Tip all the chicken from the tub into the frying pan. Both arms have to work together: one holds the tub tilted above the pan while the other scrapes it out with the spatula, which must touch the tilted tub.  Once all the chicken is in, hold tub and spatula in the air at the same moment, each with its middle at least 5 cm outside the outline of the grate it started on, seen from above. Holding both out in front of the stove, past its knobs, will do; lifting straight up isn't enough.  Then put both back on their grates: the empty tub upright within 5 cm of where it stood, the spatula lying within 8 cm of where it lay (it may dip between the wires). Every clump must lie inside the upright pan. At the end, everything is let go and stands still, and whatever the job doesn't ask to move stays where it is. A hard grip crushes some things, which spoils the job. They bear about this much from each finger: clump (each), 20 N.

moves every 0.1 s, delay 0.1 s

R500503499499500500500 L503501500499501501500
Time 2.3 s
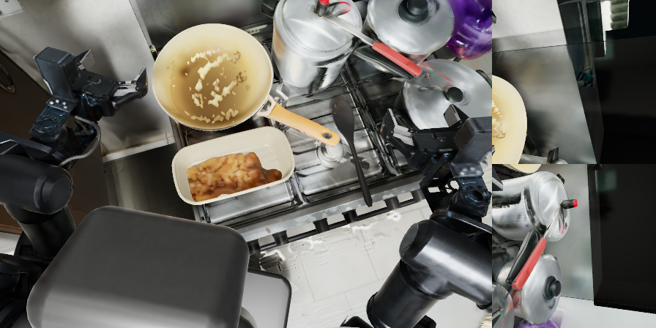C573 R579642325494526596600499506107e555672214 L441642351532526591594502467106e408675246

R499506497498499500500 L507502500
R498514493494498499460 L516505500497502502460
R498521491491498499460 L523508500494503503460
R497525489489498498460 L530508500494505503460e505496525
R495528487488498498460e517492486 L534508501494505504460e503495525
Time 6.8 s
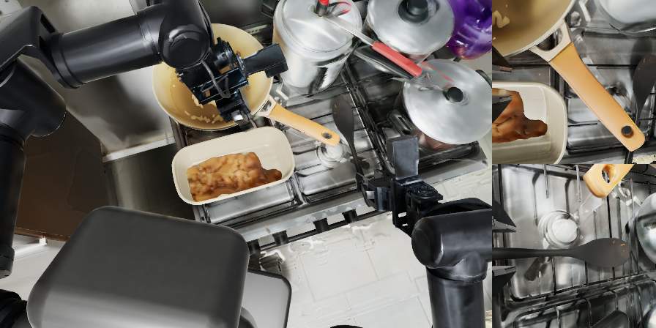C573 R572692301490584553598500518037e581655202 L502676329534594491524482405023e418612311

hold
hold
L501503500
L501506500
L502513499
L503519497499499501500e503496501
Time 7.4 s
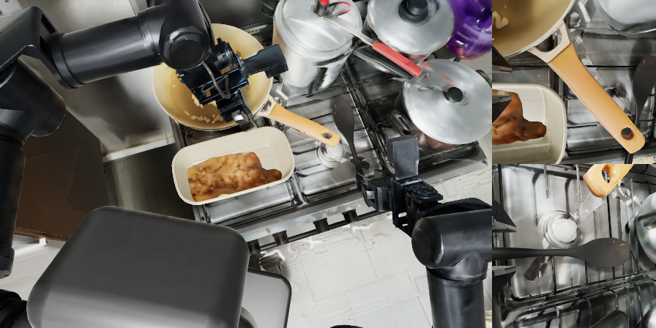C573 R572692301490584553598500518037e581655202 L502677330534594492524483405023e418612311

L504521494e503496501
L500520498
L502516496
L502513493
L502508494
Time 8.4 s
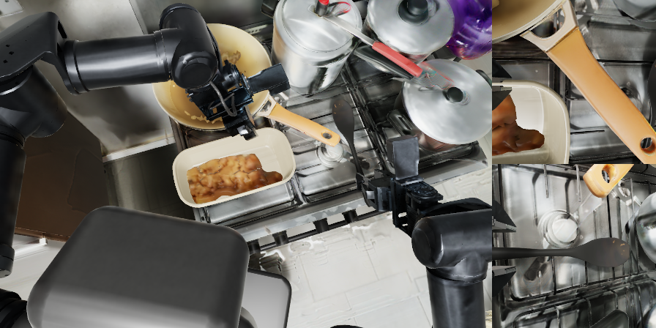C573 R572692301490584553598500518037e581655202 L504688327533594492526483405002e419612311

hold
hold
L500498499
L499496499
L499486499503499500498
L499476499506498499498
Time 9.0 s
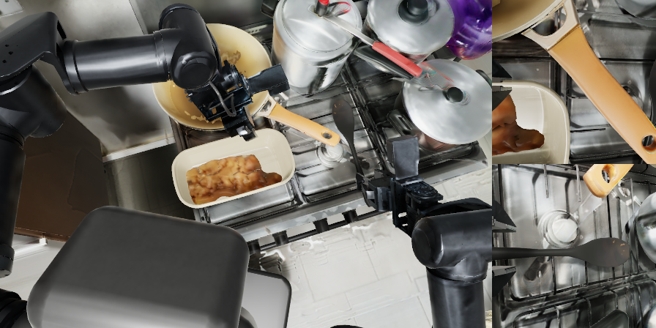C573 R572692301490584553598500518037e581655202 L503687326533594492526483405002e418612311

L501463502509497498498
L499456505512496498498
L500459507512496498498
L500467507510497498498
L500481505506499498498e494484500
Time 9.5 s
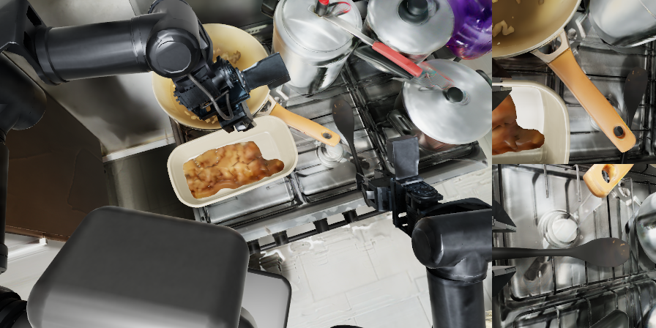C573 R572692301490584553598500518037e581655202 L502671327534593511532499405002e413606311

L501490503e496488500
L500495502
L501497501
L501498501
L501498501
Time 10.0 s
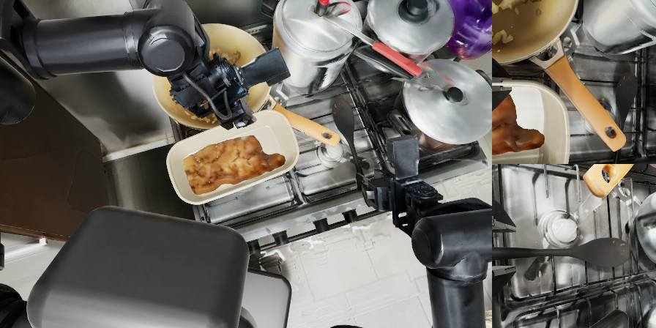C573 R572692301490584553598500518037e581655202 L502667328535593514532502405002e411602311

L501498501
L501498501
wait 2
R500504500 L499494502501500499498
R501507500 L497489504502501497498
R502515499500499500500 L495479511505505495498
R500521498500498500500e512484485 L493472516507507494498
R499519495e512484488 L494478513505505495498
R501518494 L494480515506505497498
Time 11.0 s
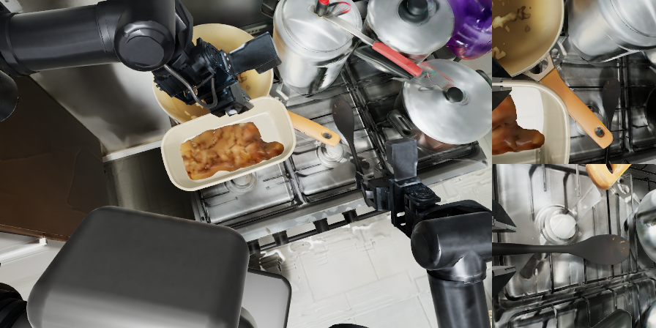C573 R573696302490582556598499519037e584651198 L501659333543589518526506404002e405600310

R500517497499498501500 L493478521508507498498
R498518496 L494475524509506498498
R499518496 L494477526510506499498
R497516497 L495480528510507500498
R497510497 L496488518506503501498
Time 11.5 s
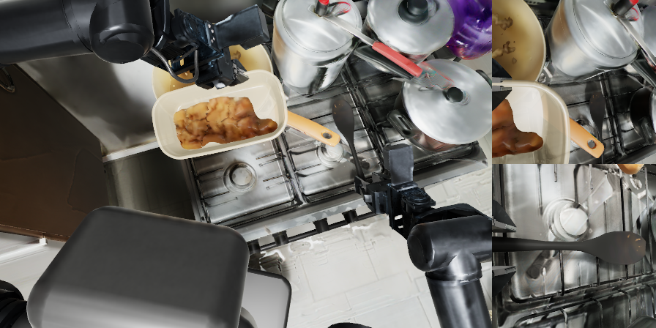C573 R574703302489583555598500520037e586649196 L498648344549584524514520403002e400595309

R496507497 L497492514506501502498
R497506498 L497493517507502502498
R497505498 L497492520508502502498
R497504498 L497493517507501502498
R497503499500500500464 L497495516507500502498
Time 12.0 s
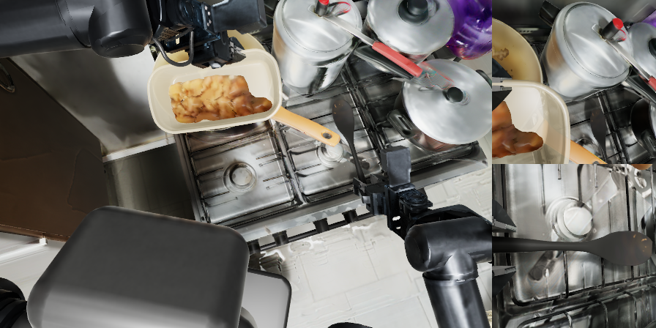C573 R574705301489583555598500520037e585649195 L497644353547582532510531406002e400591308

R497503499500500500464 L498495515507500502498
R497503498500499500476e503496499 L498496514507500502498
R498502499500499500484e504496500 L498496514507500502498
R500499499499500500484 L498497513507499502498
R500496500499500500484 L499497512506499502498
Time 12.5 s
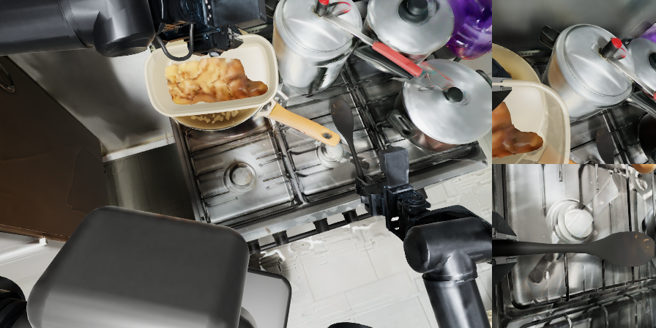C573 R573705301489583555598500521018e586648195 L495642360545579541509542410002e400589308

R500484502499499501490 L499497511506498502498
R500473504499498502490 L498497512507498502498
R501463508500497502490 L498497510506498501498
R499459509499496502490e517483519 L498498509506498501498
R499459510499496502490e519479520 L499499507505498501498
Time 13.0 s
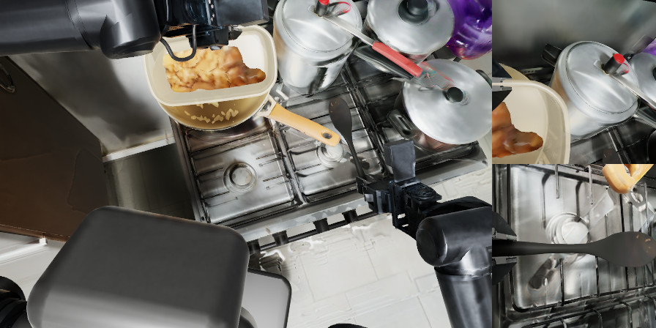C573 R571697300482585549597506524017e588646200 L495640365542576550510551415002e401589308

R500460510499496501490 L499499506504498501498
R495461509499496502490 L499499506504498501498
R492459510499496503490 L499498506505498501498
R495471509500497502490e512481515 L500499505504498501498
R495474507500497501490e515474514 L500499504504498500498
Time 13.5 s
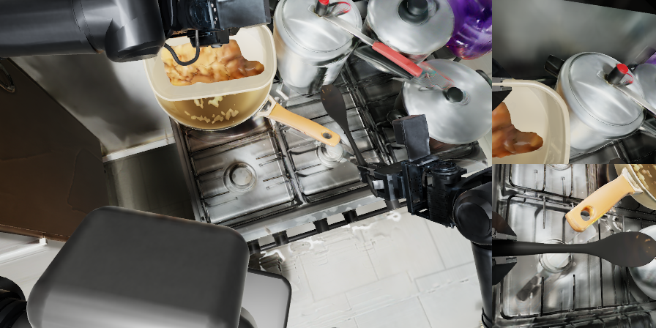C573 R567679302473586543594513532017e595639212 L494640368539573557512557419002e403590309

R487471503497496502490 L499498505504498500498
R486466505497496502490 L498499506504497500498
R493475506499498501490e513466511 L499499504504498500498
R491476506498498501490e513462510 L500499503504498500498
R485474501495496501490 L499498505505496500498
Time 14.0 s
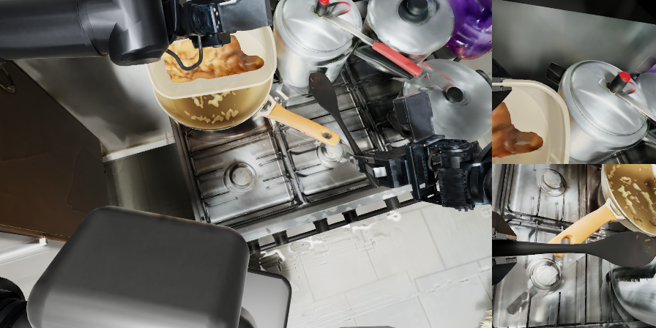C573 R559667303466587536591520537017e601627220 L494639369536569563515562423002e404591309

R483468505496496501490 L499498505505496500498
R490476507 L500499503503498500498e503496500
R488477508499499501490e502477515 L499499504504497500498e502496500
R480474504496498502490e500474521 L497496506506496500498
R479470506496497501490 L497496505506495500498
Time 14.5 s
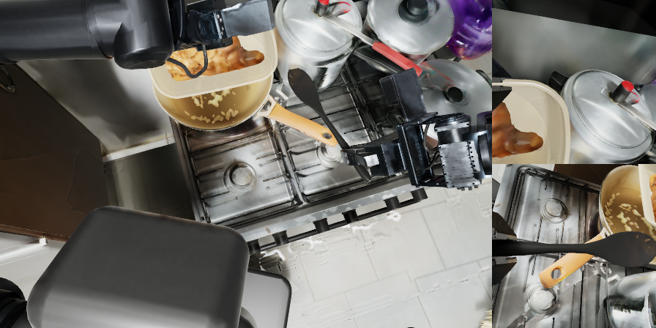C573 R550655303461588526587527541017e602615230 L493639371533564569520567428002e405592310

R487478508 L499499503504497500498
R484481508498499501490 L500498503504497499498
R478478506496499502490 L498497504506495499498
R480481507497499502490e496480517 L498498503505495499498e503498500
R485484508498501502490e497482512 L499499502505496499498e503497500
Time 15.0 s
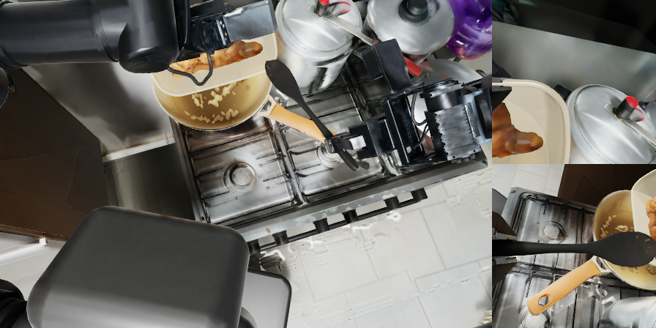C573 R540645305457589518584532543017e601607241 L493638372528559576526572435002e407594310

R485484509 L497495504507495499498
R485487508499502501490 L498496503505496499498
R487490507499502502490 L499499501502497500498
R489493508500503502490 L499498502
R490494507500503502490 L500498502e499492499
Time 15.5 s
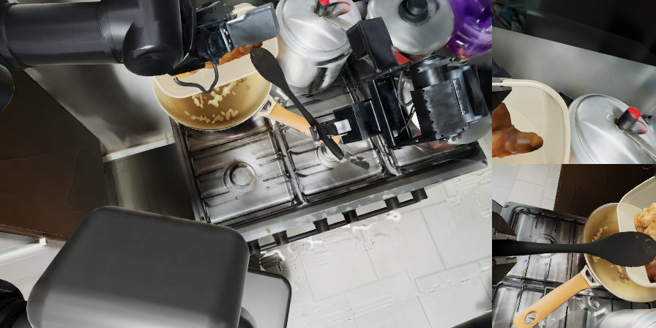C573 R532639308455588516584535541017e599602246 L492637372524554581531575441002e408595310

R494497504e500491501 L499499502e498491499
R495498504e500490500 L498496503
R496496504500503501490 L499498502
R495496504500503502490
R495497504500503501490
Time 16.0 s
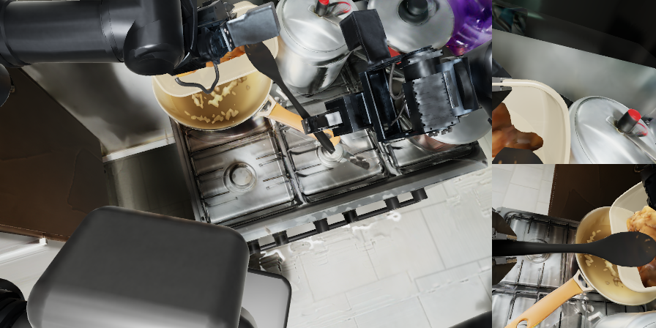C573 R529637310454587517584537539017e598599247 L492637372524553582531576442002e408593310

R494497505500503501490
R496498503
R498499502 Le498493499
R499499502 Le498492499
Re501495497
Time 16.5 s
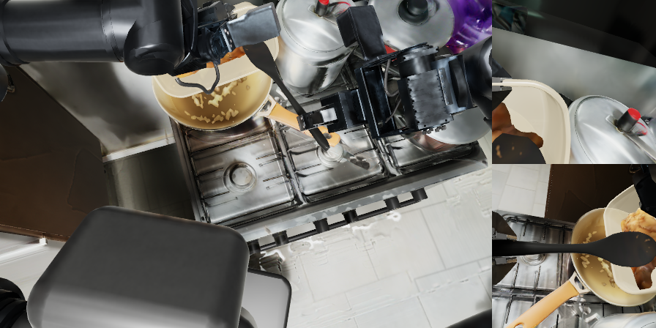C573 R527636311454587518585537538017e598599248 L492637372524553581531575442002e408592310

Re502495496
R501499501
hold
hold
hold
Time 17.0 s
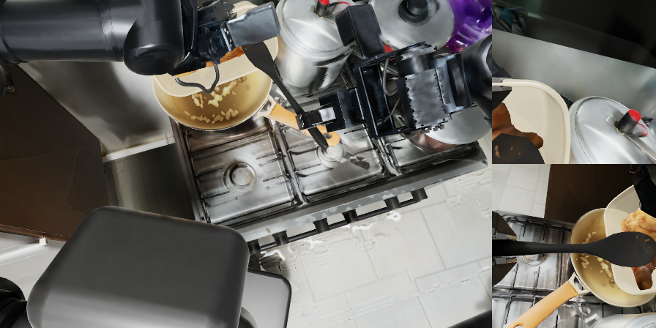C573 R526636312453587519585537538017e598597248 L492637373524553582531576442002e408591310

hold
hold
hold
R500502503 L500500500501500500498
R499503507
R496507515499501500490 L500501501502501500498
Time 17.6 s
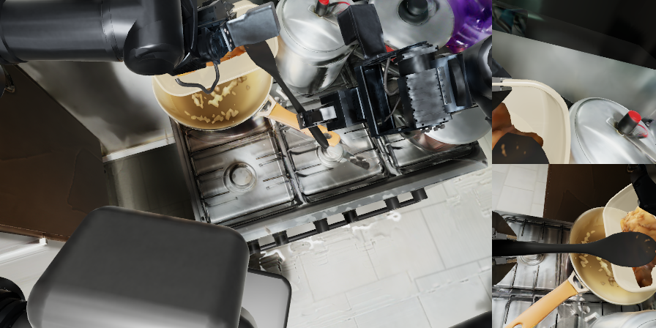C573 R527637313454586519585538537017e597597249 L492637373524552582531576443002e408591310

R494510520498501500490 L499502502504501500498
R493513526497501499490 L499503502504500501498
R492514529497501499490 L499504502504500501498
R491513531497500499490 L500503502505500501498
R491513531497500499490 L500503502505500501498
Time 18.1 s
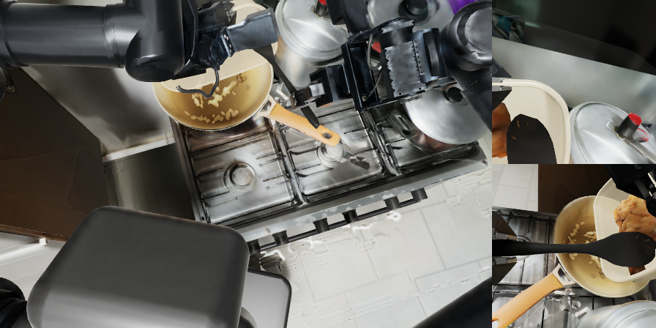C573 R525642325455588518587538533017e591599259 L492637374524546585530580448002e408592310

R494510529497498500490 L500503502506500502498
R498508526497495501490e472494527 L501502501508501502498
R504502525498492502490e470492526 L501503500510501502498
R509499523499490501490 L501504499511500501498
R506496523499489504490 L501505498511500501498
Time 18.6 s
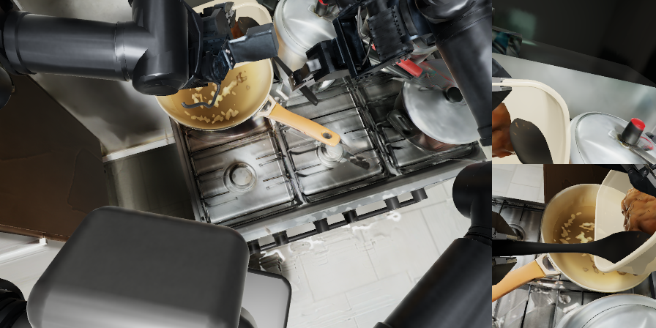C573 R526648338454589509584539538018e578597272 L491637376522533592528588461002e408595310

R510497524500486502490e477471512 L503505497511501502498
R509500523499486501490e475472513 L504505495511501502498
R507501523500486500490e473475513 L505504494511501502498
R500502518501488498490e474483512 L507504492510502501498
R493504512502491496490e478490510 L507503490510502501498
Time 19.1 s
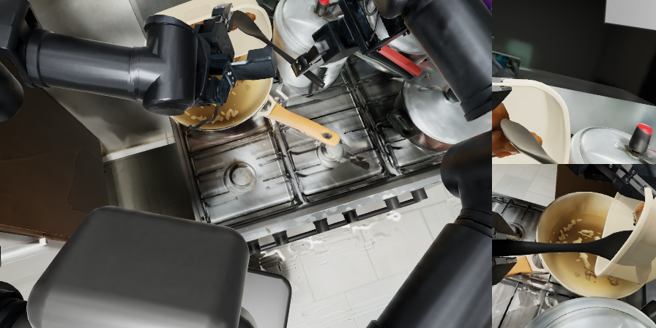C573 R528649347449586499574544550018e569589278 L490638376520514597525595481002e409601311

R484506508502495496490 L507503489510502501498
R481506506502497497490 L508503489509502501498
R478505506502497497490 L508502488509502501498
R475504506501496497490 L509502488509502501498e505521499
R473501504501496498490 L506504488508501501498e504524498
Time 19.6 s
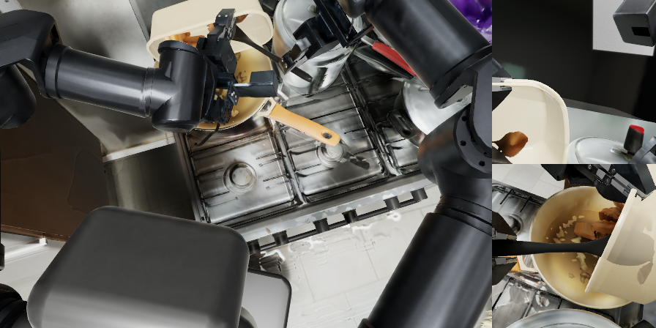C573 R521653350455589497572538557018e561588282 L492637372522495598523597499002e412606311

R474501501501496498490 L503506489506500501498
R484503495501496500490 L504505489507500502498
R491505489501496501490 L504503489508500502498
R504509481501496503490e526499489 L503506488508500502498e502525495
R512511476501495504490e535500484 L503505488508501502498e501529494
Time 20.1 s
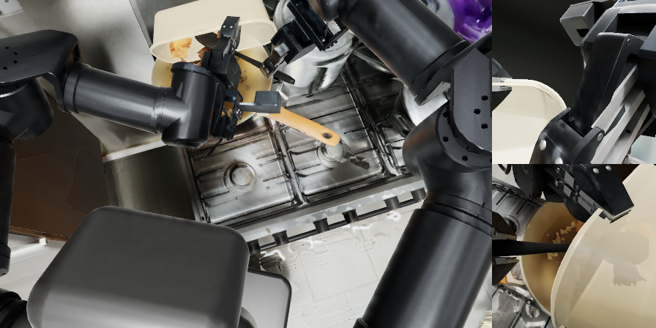C573 R512655347456590495568537563018e559589282 L494637367522480595522596515002e414614310

R524513475501496502490 L503509486506501501498
R522512475501496503490 L503507487506500501498
R522511474501497503490 L503507489506500502498
R524509475 L503507490505500502498e502522493
R526507475501501502490 L502507491504500502498e500524492
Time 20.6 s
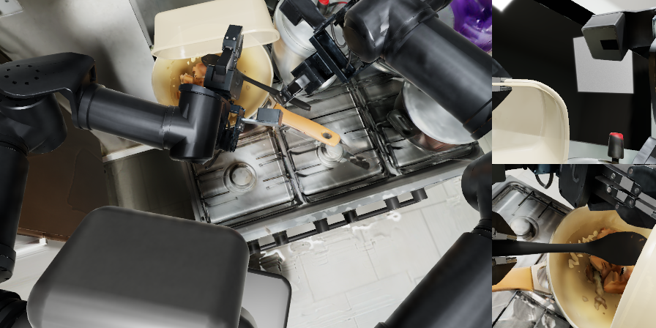C573 R522661335452588494562538569018e577591272 L496636362523466591520593530002e416623308

R525505474 L502510490502500501498
R524505473501505501490 L502508492502500501498
R521504473502508500490 L501505494502500501498
R519502471502511500490 L501502495499502500498e495512495
R517499471503514500490 L502499495497503500498e492511495
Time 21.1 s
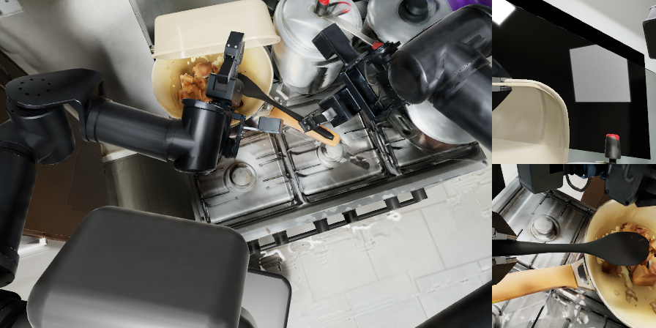C573 R533664321451587501567537564018e592594257 L497637359523461589519591536002e416629306

R517499470503515501490 L504494492492505499498
R517499469502515501490 L509488491489508498498
R517498469502515500490 L516479490487509497498
R517498470502515500490 L522477491486509497498
R517499469502515500490 L526476492487509497498
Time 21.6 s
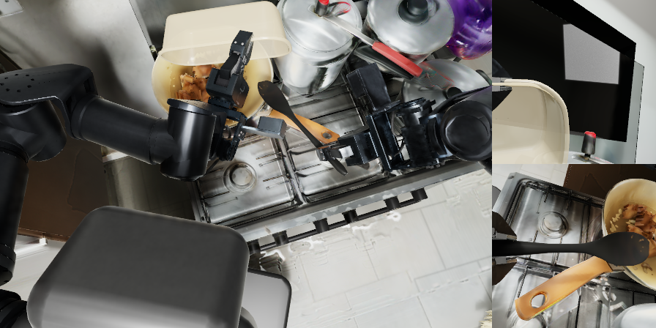C573 R541664305454587517583535545018e603597233 L502632356533477591525596515002e413626307

R517501468502515500490 L529479492487508497498
R516501467501515500490 L529482493487507498498
R516501467501515500490 L529484494487506498498
R515501469501514500490 L526486495488505498498
R514501470501514500490 L525489495488504498498e516477504
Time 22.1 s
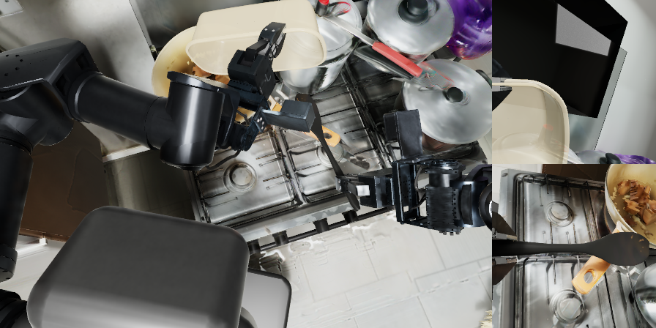C573 R549664289461587532592533522018e605600207 L516623352545498589529595488002e420617310

R513501472501514499490 L523491495488504499498e515474504
R512502473500513499490e488495455 L522488497490504499498
R510502476500511500490e487493461 L521492496490504499498
R511502477499510499490 L520495496490503499498
R511501480500510499490 L518496496491503499498e509478500
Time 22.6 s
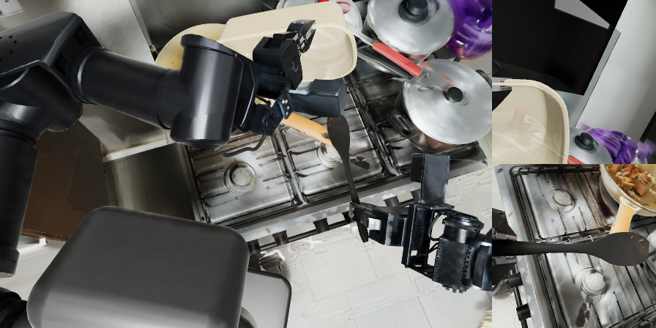C573 R555665276470587540595532501018e600600184 L528619350551515585529590466002e427607311

R510500483501510499490 L517497496491503499498e507475500
R509501484500509499490 L514496500493502500498
R507502484499507500490 L514498498493502500498
R507502485500507500490 L513500497493502500498
R506501486500506500490 L512500498494502500498e505486499
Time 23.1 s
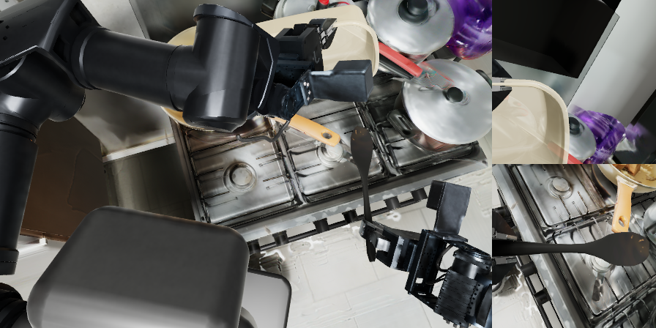C573 R560665268478587544594531486017e592600170 L536617349555527579528583452002e431599310

R503501492500504500490 L507501499496501500498e502487499
R503501494500503500490 L505501500498501500498
R503501493500503500490 L507503498497502500498
R503501493499503500490 L507504498497501501498
R502501493499503500490 L506503499497501501498
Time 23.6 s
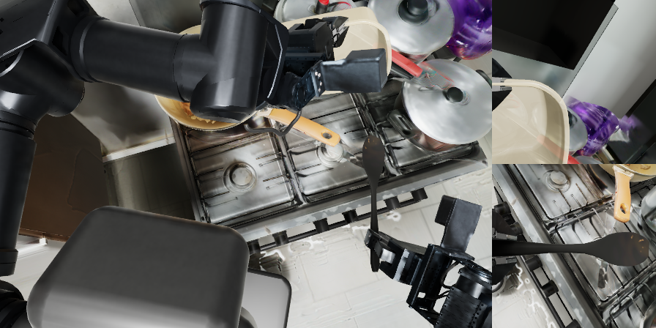C573 R562666263481587546593531479017e587600164 L540616348557531576528580446002e433595310

R503501493500503500490 L506503499496501500498
R503500494 L505502499497501500498
R502500496500502500490 L505503498e501493499
R502500496 L504502499498501500498e501492499
R501500498 L501503500
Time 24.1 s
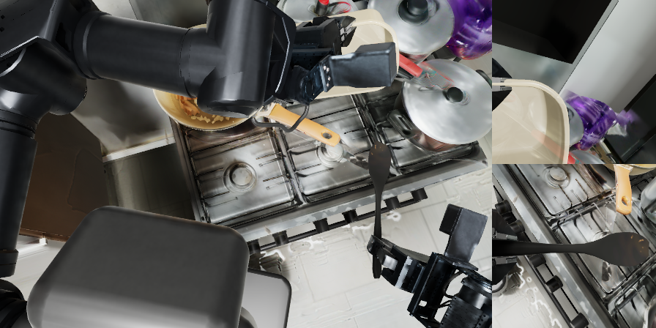C573 R563666261483587546592531475017e584599160 L543616348559534573527577443002e434593309

L500504499
L500504499
L500504499
L500504499
L500503499
L500502499
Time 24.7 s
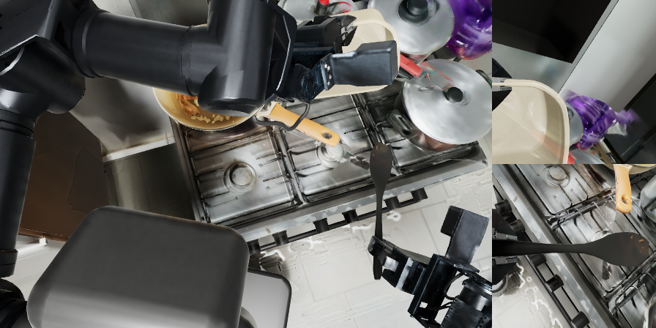C573 R563666260484587546592530475017e583599160 L543616348559535573527577442002e434592309

L500502499
hold
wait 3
R501502502 L498503499498500501498
R502504505501499499490 L496506497497500501498
R503510513502497497490 L491511495493500501498
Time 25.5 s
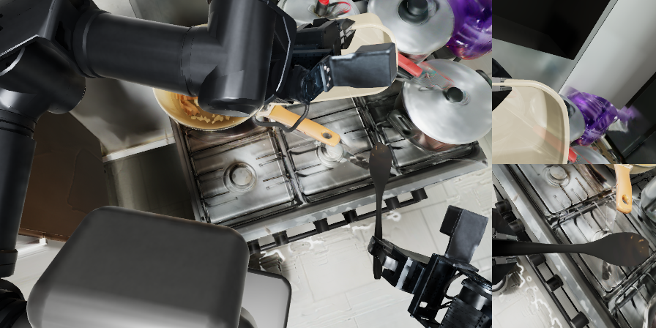C573 R563667261484587546592530476017e584600161 L543618347559537572526576440002e434592309

R505514519502496496490 L486517493490499502498
R504518524502494497490 L482521491487499503498
R506520527503493496490 L481523488485499503498
R506521528503493496490 L480524488485499503498
R505521527503493496490 L480524488485499503498
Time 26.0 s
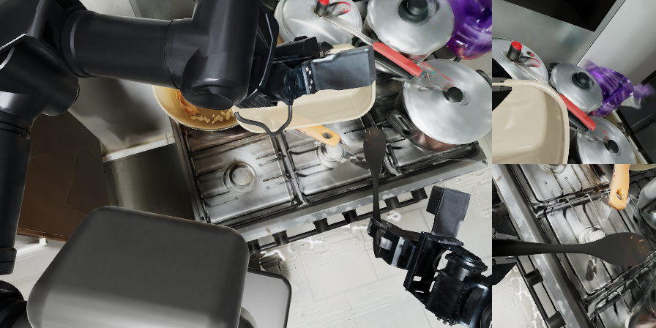C573 R567675272487586549596523486017e592602171 L535629341555555562522562425002e430595310

R505521527503493495490 L479524487485499503498e485499501
R505521527503493495490 L479523487485498503498e485497501
R506521527503493496490 L478523489486498504498
R506522527502493496490 L479523490485499504498
R507523526502493495490e512498535 L479526489484499504498
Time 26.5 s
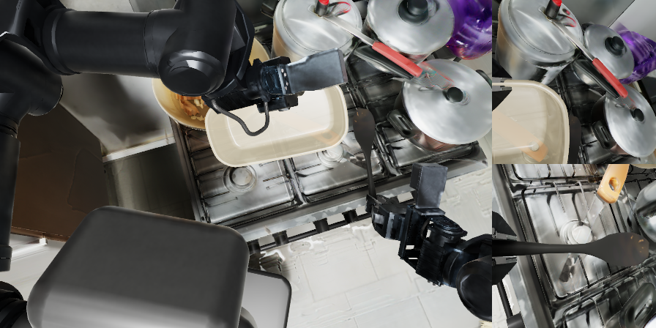C573 R571685286488584553599514500017e601604186 L524642333550574544520540410002e423597311

R506523526503493495490 L480526489485498504498
R506523525502493495490 L480527489485498504498
R506523526502493495490 L481529490485498504498e490502500
R506522523502494496490 L482530492485498505498e492501500
R505521520502495496490 L482530494486498505498
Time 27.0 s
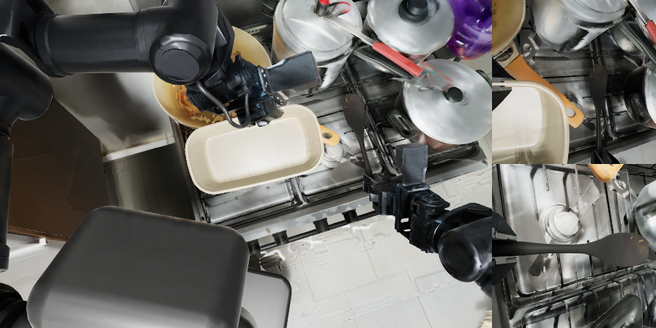C573 R575695301489582556599504514017e605604203 L515656326543587521519514403002e418601311

R504519514501496497490 L485531495486497504498
R502518509500497498490 L486534496486497504498
R502514504 L488535498487497504498
R500512500 L490535499488497504498
R500508499 L494532500490498503498e505506500
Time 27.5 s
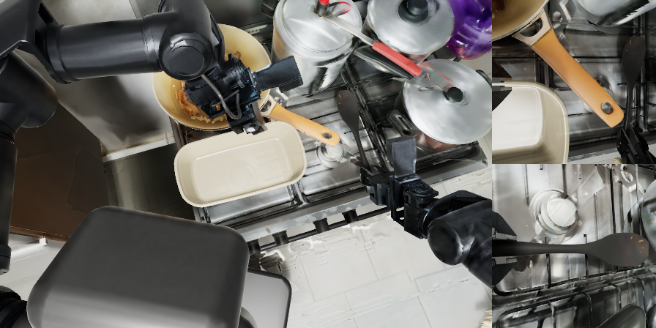C573 R576703307489581558598500519017e606606212 L508672324536593501523492403002e418606311

R500505498 L496528501492498502498e506503500
R500502499 L496522503496498502498
R501502499 L498518503498499501498
R501502499500500500520 L499514500
R501502499500500500520 L499511500
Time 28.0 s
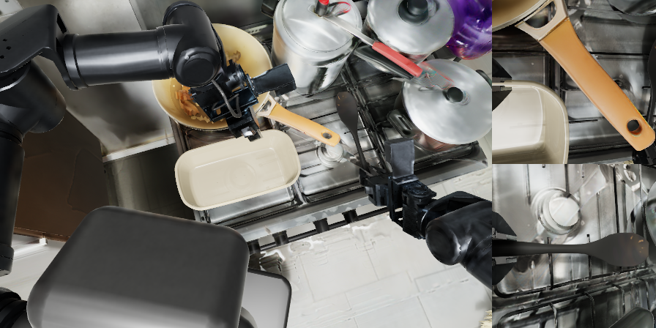C573 R576704307489581557598500519018e606607213 L506684324534594492525483405002e420609311

R500501499500500500516 L500508500
R500501500500500500505 L500505500
R500497500 L500502500
R500493500
R500479500 L500500501499500500522
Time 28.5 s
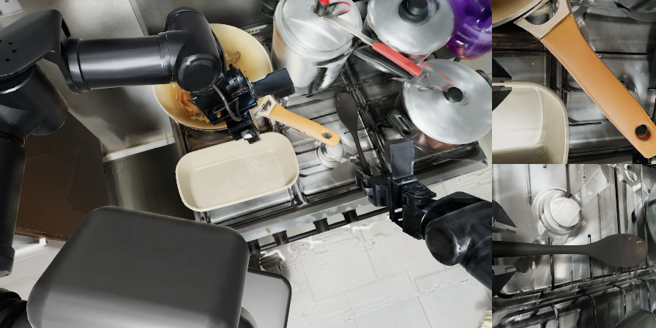C573 R576704306489582557598500519036e606606212 L506687324534594492525483405002e420611311

R501466503 L500501501499500500522
R502458507 L500501501500499500516
R502457507
R503469506 Le501494501
R503478506 L500495501e500492501
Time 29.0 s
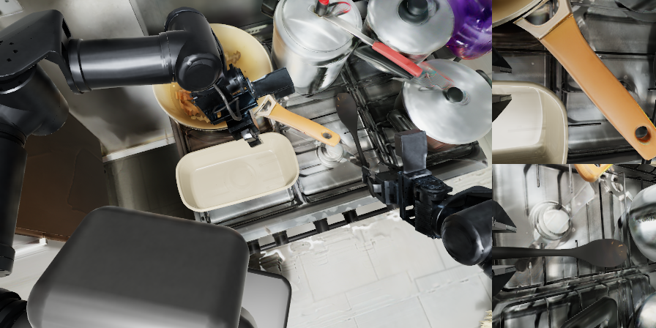C573 R576690305489582556598500520036e605604207 L507688324534594491526482405022e420611311

R501482503 L498491503
R501486504 L500482503
R502492504 L500478504
R502496502 L500479506
R502496502 L500488504
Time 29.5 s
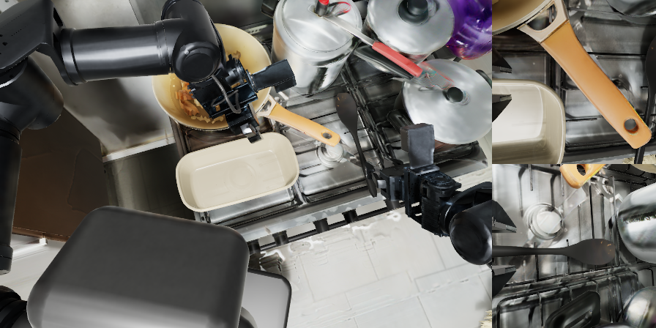C573 R576685306489582557598500519036e605603205 L506681325534594491525482405022e420606311

R501496502 L500490503
R501497501 L500490502
R501499501 L501489502
L500491502e501487500
L500491502e501486500
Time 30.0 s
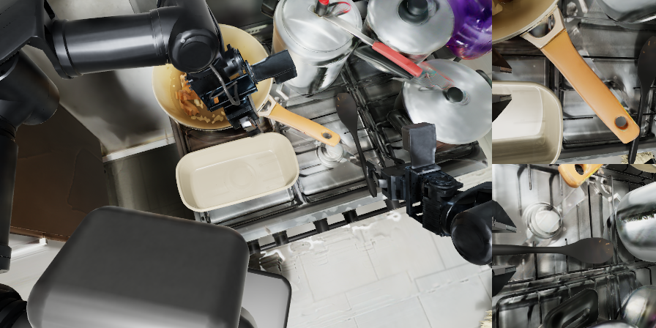C573 R576685306489581557598500519036e605603205 L506676326534594491525482405022e420603311

L499492503
L500495501
L500496500
L500496500
L500497501
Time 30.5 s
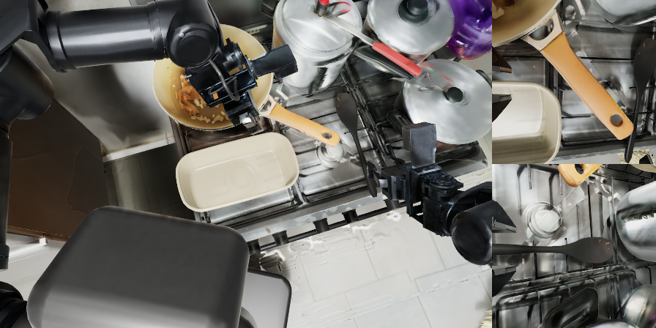C573 R576685306489581557598500519036e605603205 L506673326534594491525482405022e420600311

L501498501
hold
hold
hold
hold
hold
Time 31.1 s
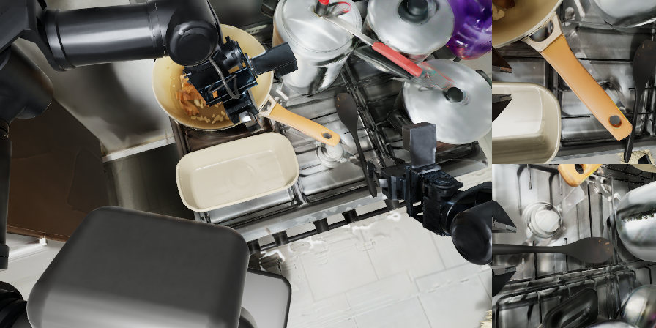C573 R576685306489581557598500519036e605603205 L506672327534594491526482405022e420599311

hold
hold
hold
hold
hold
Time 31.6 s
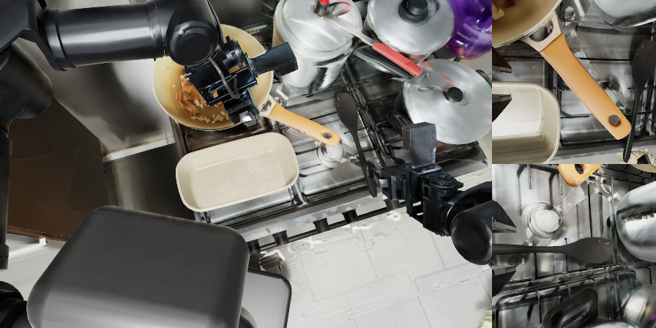C573 R576685306489581557598500519036e605603205 L506672327534594491526482405022e420599311

hold
hold
hold
hold
hold
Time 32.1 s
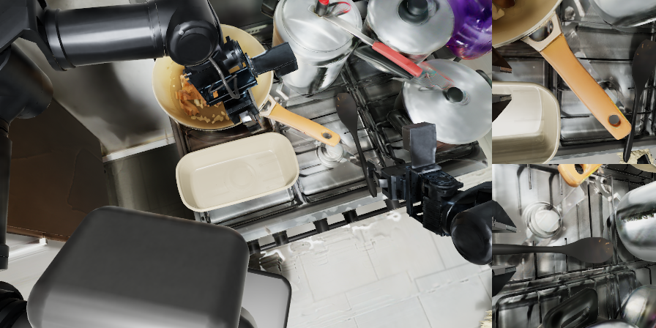C573 R576685306489581557598500519036e605603205 L506672327534594491526482405022e420599311

hold
hold
